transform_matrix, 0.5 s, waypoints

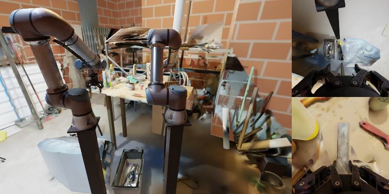R 651 -278 928, -1 0 -100, 89 46 -1, 47. L 377 311 1002, 0 0 -100, 19 98 0, 87. Camera -806 -23 1443, 92 -9 -39, -10 -100 -1
right matrix: -0.457 0.889 -0.009 0.651 0.889 0.457 0.002 -0.278 0.006 -0.007 -1.000 0.928; gripper: 0.047
left matrix: -0.982 0.191 0.003 0.377 0.191 0.982 0.001 0.311 -0.003 0.001 -1.000 1.002; gripper: 0.087

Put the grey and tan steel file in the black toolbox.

right matrix: -0.465 0.885 -0.008 0.634 0.885 0.465 0.001 -0.242 0.004 -0.007 -1.000 0.928; gripper: 0.007
left matrix: -0.982 0.190 0.002 0.377 0.190 0.982 0.010 0.311 0.000 0.010 -1.000 1.001
